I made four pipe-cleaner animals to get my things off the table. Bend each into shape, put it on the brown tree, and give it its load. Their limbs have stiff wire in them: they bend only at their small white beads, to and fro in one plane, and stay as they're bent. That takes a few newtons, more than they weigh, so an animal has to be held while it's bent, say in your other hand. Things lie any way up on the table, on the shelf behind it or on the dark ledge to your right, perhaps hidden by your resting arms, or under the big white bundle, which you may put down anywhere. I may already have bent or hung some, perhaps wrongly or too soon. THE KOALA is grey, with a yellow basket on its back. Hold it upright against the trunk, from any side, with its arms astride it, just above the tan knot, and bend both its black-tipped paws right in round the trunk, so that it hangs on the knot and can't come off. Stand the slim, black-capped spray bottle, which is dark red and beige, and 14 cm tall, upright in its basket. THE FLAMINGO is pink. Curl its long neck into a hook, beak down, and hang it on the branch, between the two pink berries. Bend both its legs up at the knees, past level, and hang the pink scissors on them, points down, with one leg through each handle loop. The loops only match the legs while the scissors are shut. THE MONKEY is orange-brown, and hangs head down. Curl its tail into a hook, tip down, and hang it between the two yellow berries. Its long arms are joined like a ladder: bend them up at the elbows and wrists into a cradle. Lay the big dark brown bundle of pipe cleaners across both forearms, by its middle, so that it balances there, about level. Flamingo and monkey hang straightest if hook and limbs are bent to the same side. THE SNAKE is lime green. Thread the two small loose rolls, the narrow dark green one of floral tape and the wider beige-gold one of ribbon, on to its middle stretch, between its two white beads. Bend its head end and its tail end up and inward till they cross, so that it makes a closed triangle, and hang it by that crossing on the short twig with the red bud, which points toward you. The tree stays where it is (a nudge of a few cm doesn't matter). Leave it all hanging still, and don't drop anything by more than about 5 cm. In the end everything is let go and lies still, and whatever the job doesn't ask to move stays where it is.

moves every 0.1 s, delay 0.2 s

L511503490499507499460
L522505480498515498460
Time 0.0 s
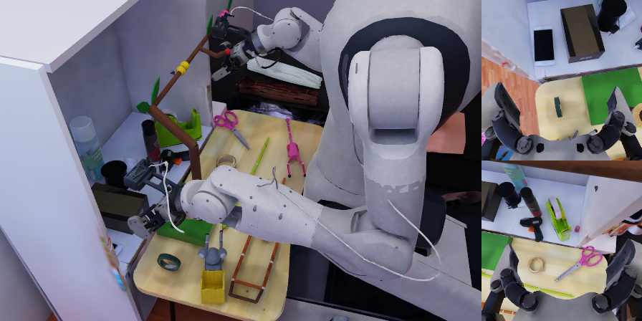C544 R480671529418556514515498599127e601669502 L445697414427558537545499590126e564659362

L516505478498510499460
L515504477498510499477
L522505477498515498488
L514505477497510499500
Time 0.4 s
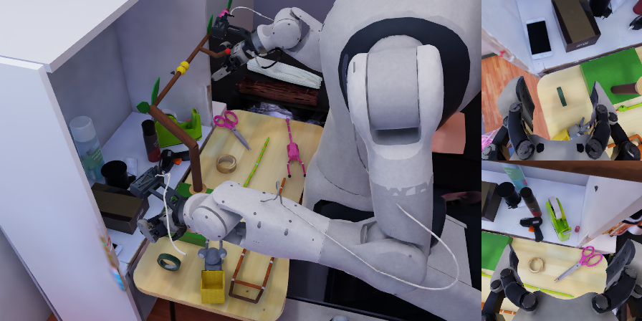C544 R480671529418556514515498599127e601669502 L452699409435560547558499581080e566656354

L514506478497511499500
L520508476498516499500
L513509476497510499500
L514510477497510499500
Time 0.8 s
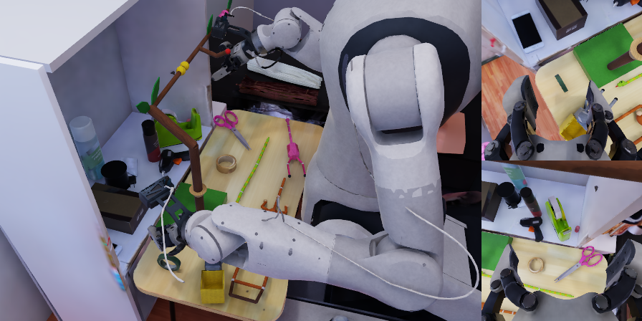C544 R480671529418556514515498599127e601669502 L460700402447562558573499568072e567651344

L521510477497516499500
L513510479497510499500
L513511481497510499500e489478472
L519514480497516499500e483471466
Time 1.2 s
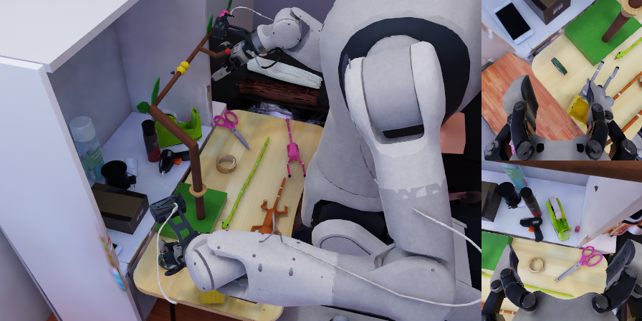C544 R480671529418556514515498599127e601669502 L466704393458564564584501554072e566645334

L524522474495519497500
L524524477496518497500
L520523482497517498500e475478481
L517521487497515498500e472477482
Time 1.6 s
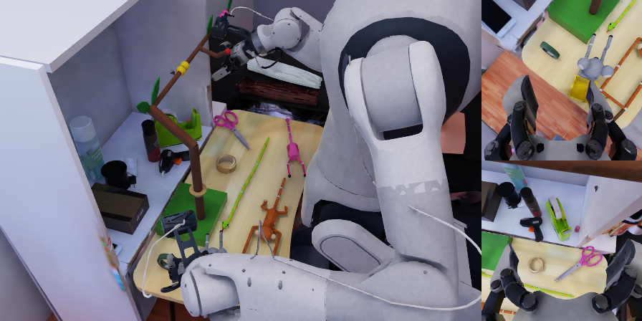C544 R480671529418556514515498599127e601669502 L474709385474567569594502533072e560637324

L515518489496512498500
L512515494498509499500
L509512497499507499500e482490495
L507511498499506499500e480488494
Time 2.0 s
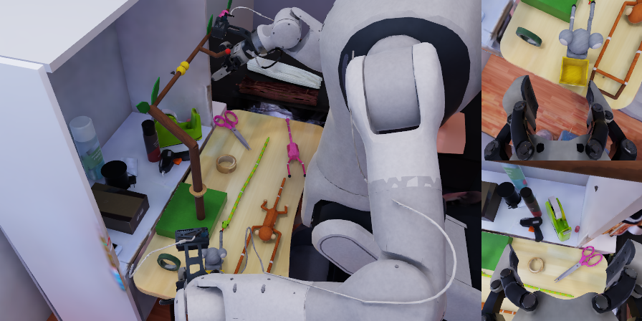C544 R480671529418556514515498599127e601669502 L480717381489570571599501514072e552630319

L506510498499506499500
L506508499499505499500
L504507498499504500500
L504506499499503500500e486492497
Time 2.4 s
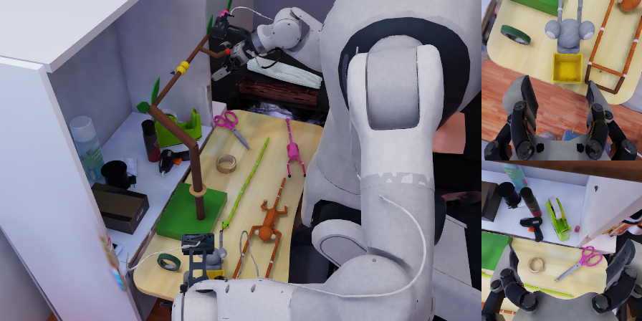C544 R480671529418556514515498599127e601669502 L483720380496571571600500506072e546628318

L504507498499503499500e484490497
L504505497499504499500
L501503498
hold
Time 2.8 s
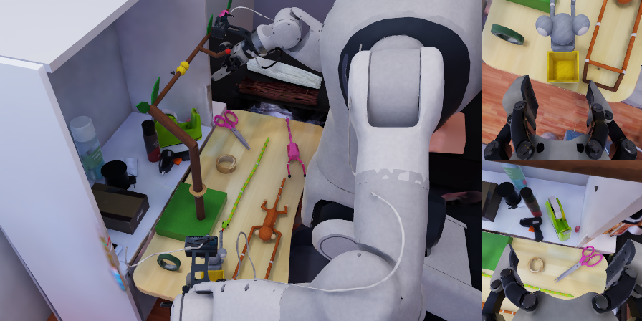C544 R480671529418556514515498599127e601669502 L485723380499571570600500501072e542626318

hold
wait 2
L501510508502499500500
L502517515505499499500
L503519518506499499500
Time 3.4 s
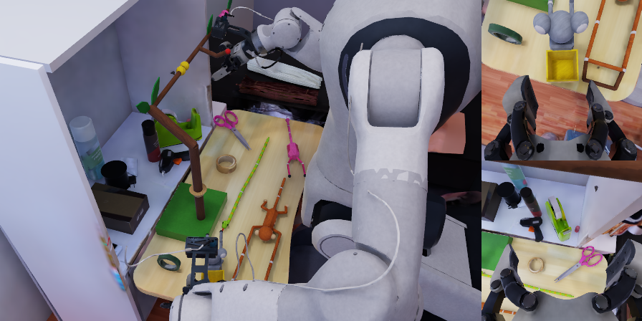C544 R480671529418556514515498599127e601669502 L485724380500571570600500501072e541627318

L500516513504499499500
L500509508e491504505
L500507508e491500503
L501508506
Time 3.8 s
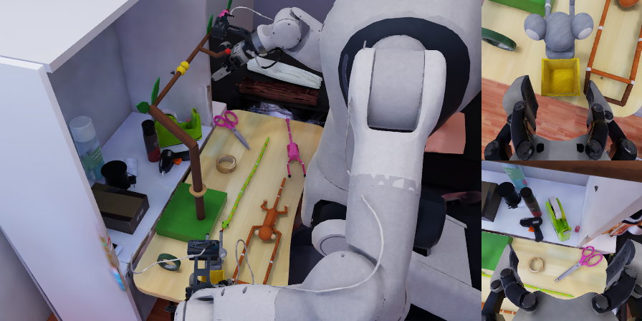C544 R480671529418556514515498599127e601669502 L485730385500566575600499502072e540633323

L501508507
L500506507
L500506507
L500506506
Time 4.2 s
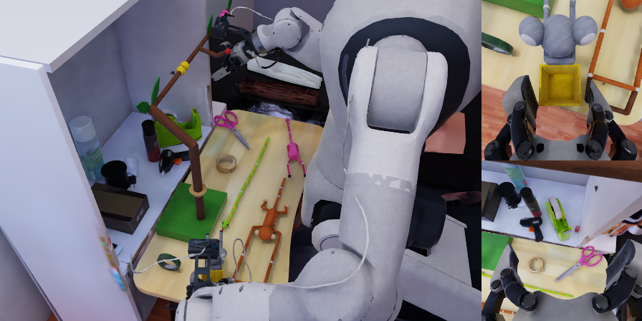C544 R480671529418556514515498599127e601669502 L485733388500566575600498501072e538634324

L500506507e494501503
L500505505e493499502
L501503501500501500460
L500501499500500500460
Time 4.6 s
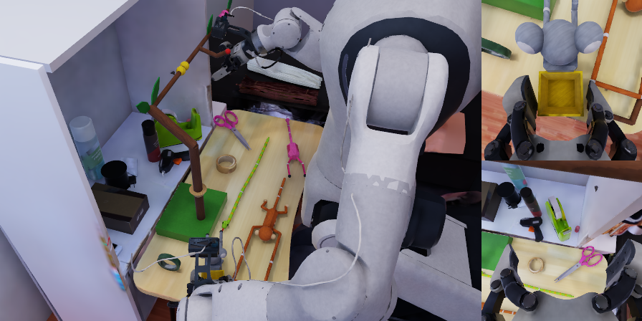C544 R480671529418556514515498599127e601669502 L485734391500566575600499502072e537635326

L499501499499500500460
L500501499499500500460
L500501499499500501460
L500501499499500501460
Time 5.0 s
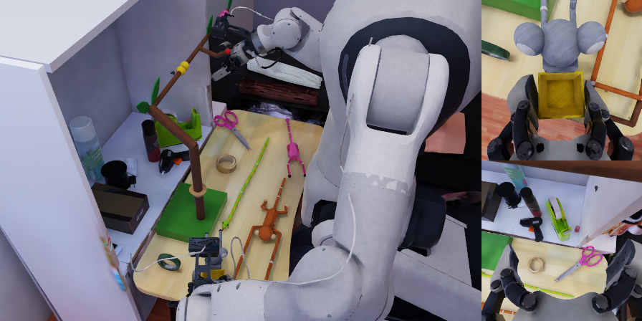C544 R480671529418556514515498599127e601669502 L485735391500566576600498501062e536635326

hold
hold
hold
hold
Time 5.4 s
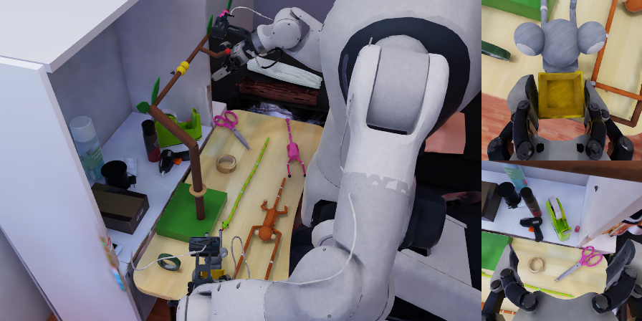C544 R480671529418556514515498599127e602669502 L485735391500566575600499501062e536634325

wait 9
R513498493497494503460 L500493499
R527497487495487506460 L500484499
R525500495497492504460 L500484500
R525503494496492504475 L500481502
R528500485494486506487 L501477502
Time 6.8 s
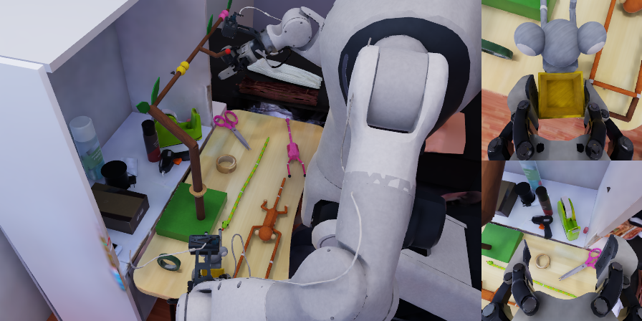C544 R486670525414552502504503600090e610668502 L485732390499567574600499502061e537632323

R523504494497492503495 L500482502
R518508492497492503500 L496490502501501499490e491492497
R519511479495486505500 L492492503500502498490e487494501
R518520477495484505500 L488489503
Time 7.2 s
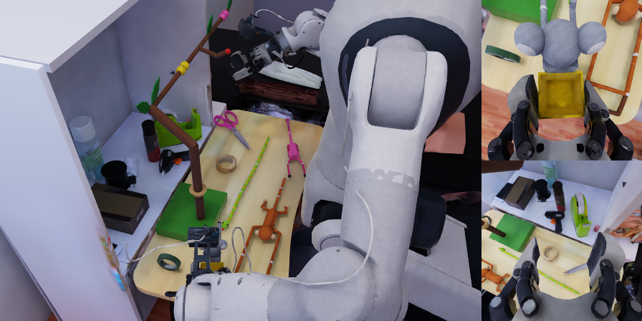C544 R494670520412545486489509599071e621664501 L485725390500567575600499501061e537628320

R514524475495483505500 L489487505500502499490
R508517484497490502500 L494491504
R502518483498491501500 L493490506
R497520475498488504500e498497520 L494489506
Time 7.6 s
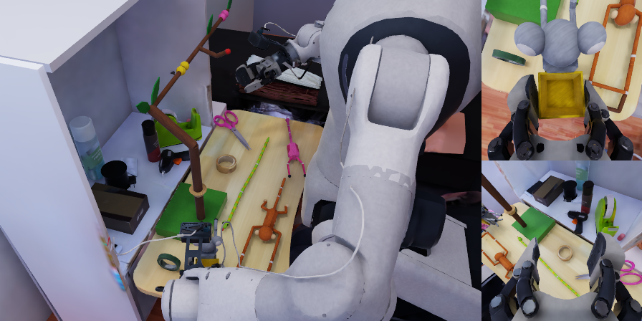C544 R500676510414536464467513593071e626661503 L482722391503567574600496499061e533626321

R497520478498489503500e499495525 L493489506e491491498
R496522477499488502500 L494490506e490490498
R490521474499487503500 L496491507500502501490
R488521474498488503500e480503521 L496490508
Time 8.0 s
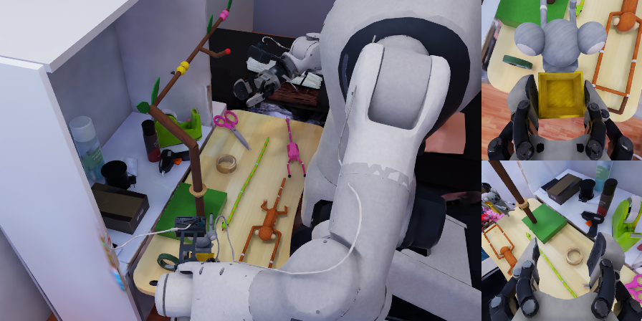C544 R500683502419531451452513587071e625661509 L479719392503567574600496499061e531625320

R485519474499488504500e478501525 L495490508
R485522473501487503500 L495491508
R483520472500487503500 L494490509
R488510483499493502500e480500516 L496492507e492494500
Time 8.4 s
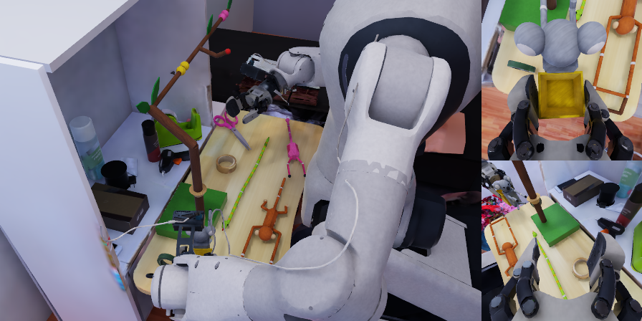C544 R495691491427527437437511577071e617662516 L478717394504568573600497498061e529623320

R487509483499493502500e478497520 L496493508502501501490e492494500
R485514477501489503500 L497494507
R480515472500487504500 L496493509
R477511472500487504500e454500509 L496494510
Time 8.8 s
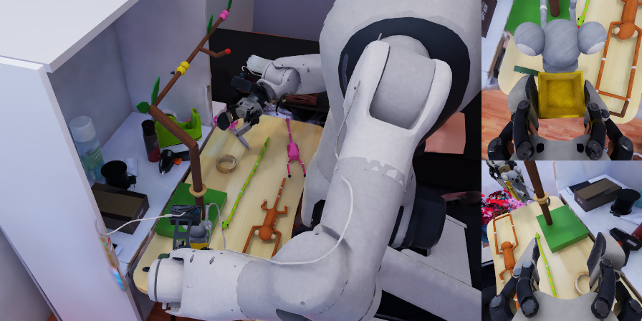C544 R490697483435524427427509568071e606663521 L476715396504567574600498497061e527622320

R477509473500488504500e453495514 L496493512502500501490
R480509477501489503500 L496493511
R487507485501493502500 L497494508e493496501
R489503487500494502500 L497495508e492495502
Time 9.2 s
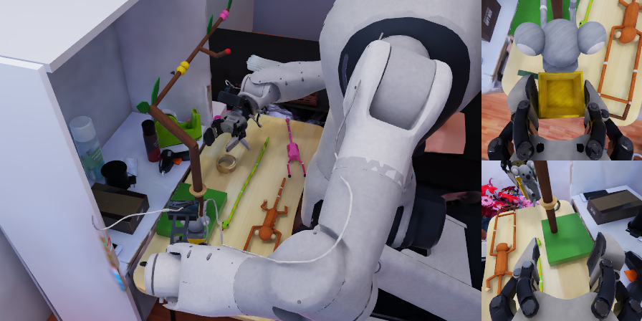C544 R481701472448520417416504554071e590664523 L475713398503567574600498497061e526622321

R490502487500493502500e472490510 L499497506
R490502488500494501500e472489510 L498497505
R492503492501495501500 L499497505
R494503493501496501500 L499498505
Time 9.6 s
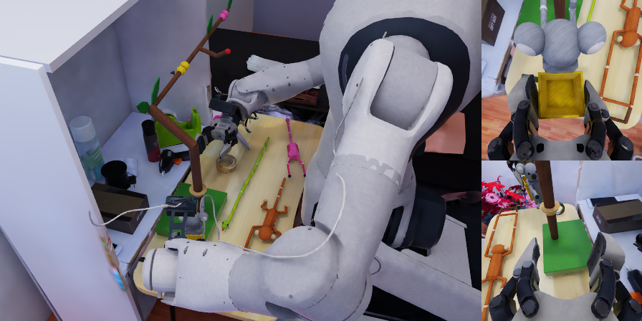C544 R477702466455518413411502546071e579662524 L474712400503567574600499497061e525621321

R494501493500497501500 L499498505
R495501494500497501500e484490507 L499498505
R496501494500497501500e483488509 L499498505e494496501
R497503496502496501500 L500497505e494495501
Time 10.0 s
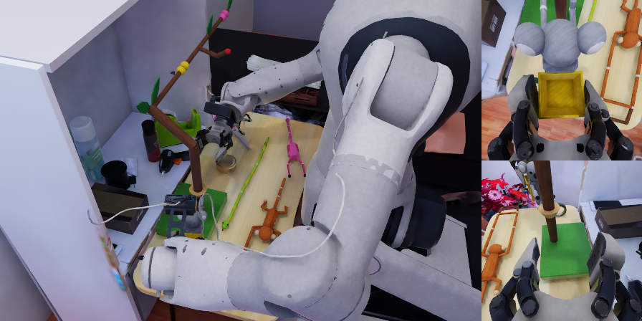C544 R474702463459517410409500542071e572659525 L473712401503567574600499497061e524621322

R497502496 L500498502
R497500497 L500498502
Re495496503 L500498503
Re496496504 L500498503
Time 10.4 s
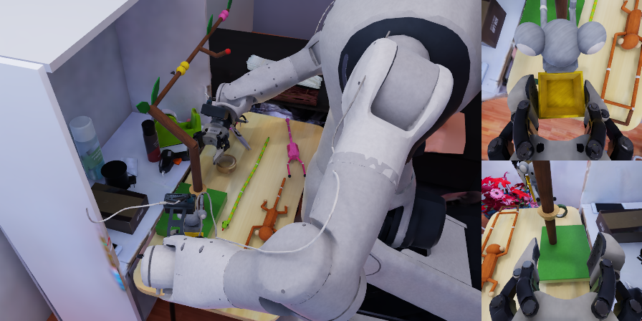C544 R473703461462517409408499539071e567656527 L473712402503567574600499497061e523620322

R501502501 L500498502
L500498502
L500499502
hold
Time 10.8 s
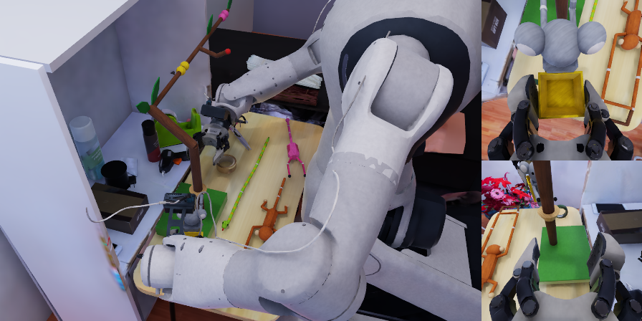C544 R473703461462517409408499538071e566655527 L473712402503567575600499497061e523620322

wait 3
L502499506501502498490
L503498511501504496490
L501498513501503496490
L499499513500502497490
L500501513
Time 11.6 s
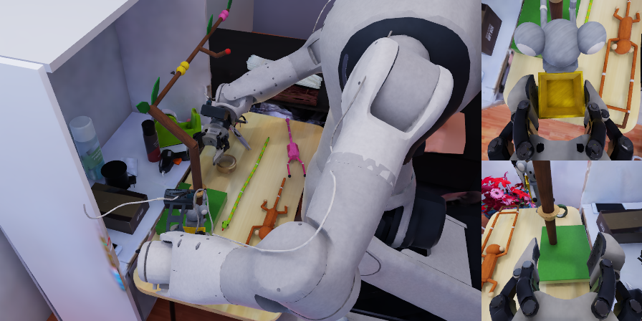C544 R473703461462517409408499538071e566655527 L474711405508565576600495494061e521621324

L500501515e492499505
L501501516e492498504
L502501515
L501501515
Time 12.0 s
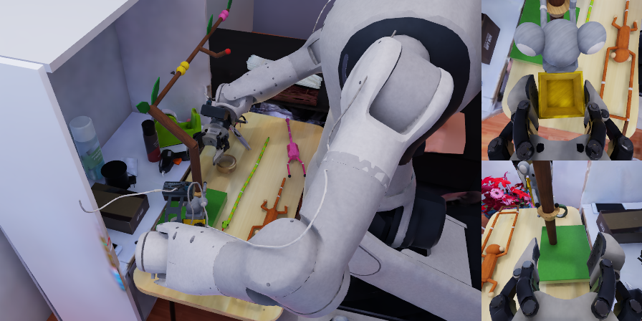C544 R473703461462517409408499538071e566655528 L474711411510565576599493493061e519623326

L501500514
L501500512
L501500506
L501501505
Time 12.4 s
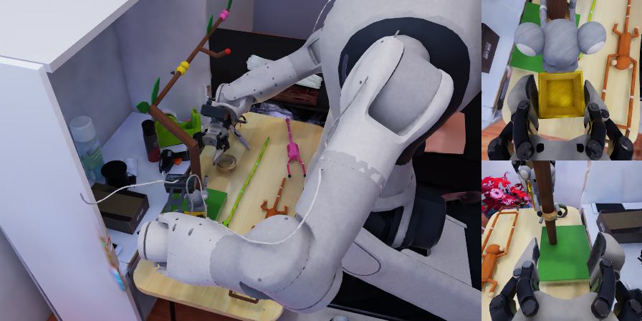C544 R473703461462517409408499538071e566655528 L474711417510565575599493493061e517624328

L501501506e495497502
L501501508e494497503
L500501507
L500501507
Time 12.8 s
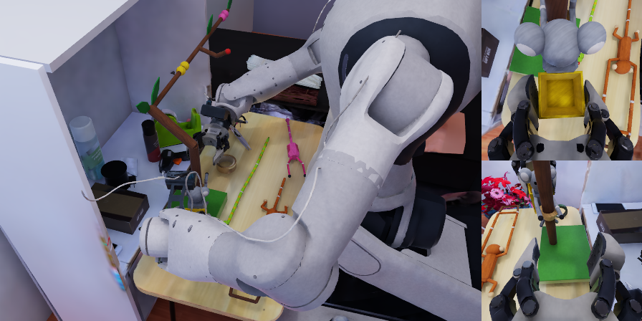C544 R473703461462517409408499538071e566655528 L474711419510565575599493493061e516624329

L500501504
hold
hold
hold
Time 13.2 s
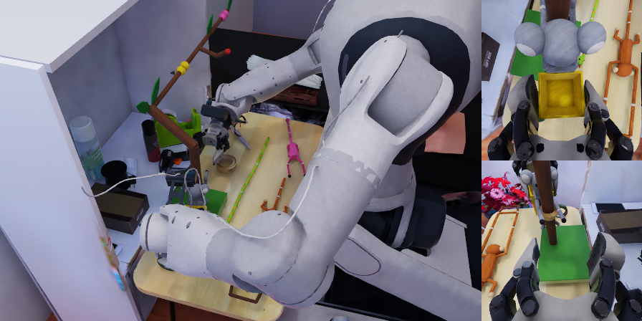C544 R473703461462517409408499538071e566656527 L474711421510565575599493492061e515624330

R501501489
R502502478499500499500
R504502470497500499504
R504501471e497502495
R503501475e496499498
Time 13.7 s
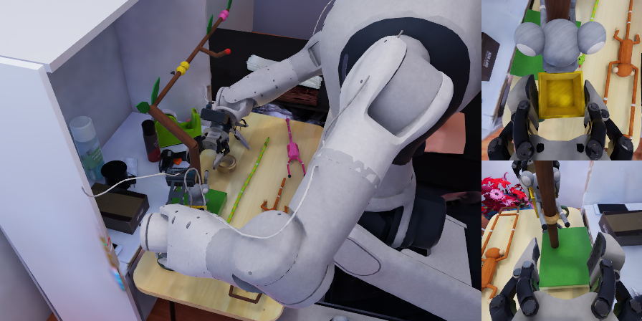C544 R473704456462517409408500539071e566656526 L474711421510565575599493492061e515624330

R503501479
R501500481
R501498480
R502500487
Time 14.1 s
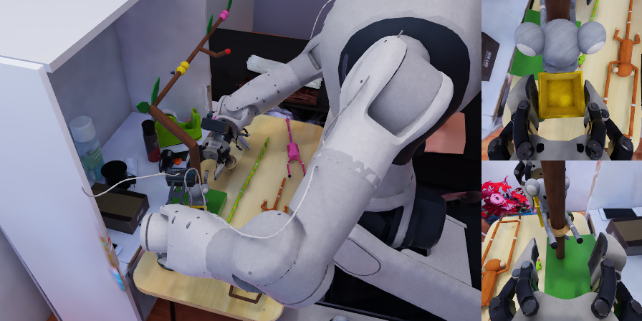C544 R473704448461516409408500539074e565657524 L474711421510565575599493492061e515624330

R502500494e497498501
R505500501500500499483e500497507
R509500504500499500483
R511500504500499500472
